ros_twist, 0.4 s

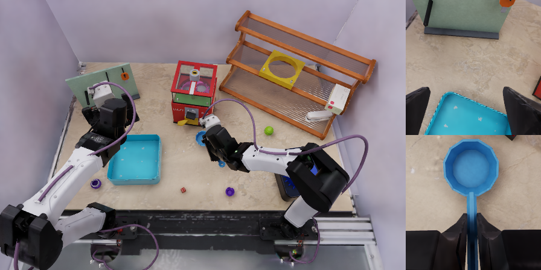R 287 -45 52, 62 34 -71, 48 -88 1, 11. L 334 285 215, 84 35 -42, 41 -91 7, 90. Camera -155 3 963, 48 -2 -88, 0 -100 2

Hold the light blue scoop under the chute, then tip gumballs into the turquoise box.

right_twist: {linear: {x: 0.092, y: 0.102, z: 0.034}, angular: {x: 0.01, y: 0.05, z: 0.15}}
right_gripper: {position: 0.000}
left_twist: {linear: {x: 0.000, y: 0.000, z: 0.000}, angular: {x: 0.00, y: 0.00, z: 0.00}}
left_gripper: {position: 0.090}
